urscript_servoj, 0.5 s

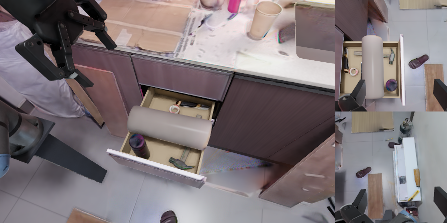R joints -50 -66 -48 -135 72 36, 264 -330 1011, 47 -1 -88, -1 -100 0, 88. L joints -46 -63 -113 -75 74 39, 415 382 657, 41 1 -91, 1 -100 -1, 88. Camera 610 197 898, -19 46 -87, 95 30 -5
servoj([-0.8741, -1.1473, -0.8308, -2.3524, 1.2643, 0.6267]) # right
rq_move(0) # right
servoj([-0.8109, -1.1078, -1.9682, -1.3037, 1.2952, 0.6852]) # left
rq_move(0) # left

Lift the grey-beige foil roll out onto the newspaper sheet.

servoj([-0.8166, -1.6486, -2.0811, -0.8135, 1.4299, 0.6761]) # left
